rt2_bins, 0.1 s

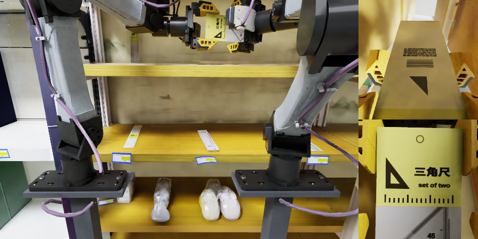R 276 -158 373, 75 66 -6, 9 -1 100, 92. L 265 -103 375, -9 -100 -3, 12 -4 99, 73. Camera -413 2 293, 96 0 -29, 0 -100 0

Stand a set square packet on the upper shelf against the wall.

0 128 128 128 128 128 128 0 128 128 128 128 128 128 70
